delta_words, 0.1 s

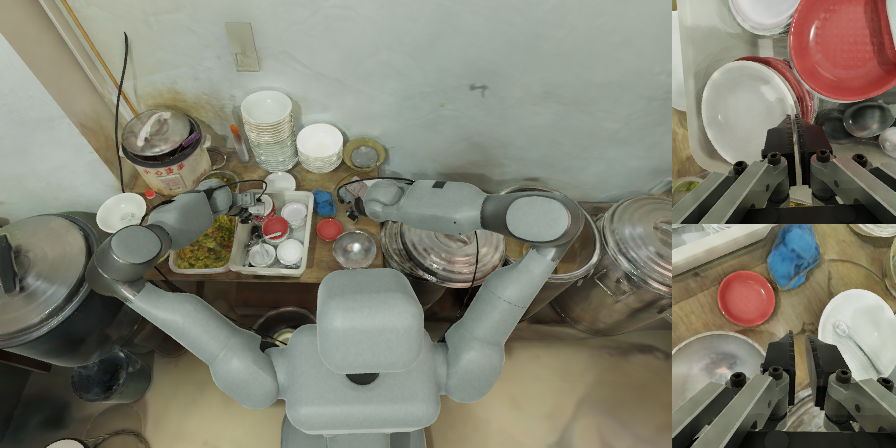R 35 980 660, -20 85 49, 58 -31 76, 12. L -293 1092 710, 16 91 39, 4 39 -92, 3. Camera 1189, -1 85 52, 100 1 0

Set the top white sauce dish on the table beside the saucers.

R right 7 up 7 away 2 tipaway 0 close 1 L right 0 close 3
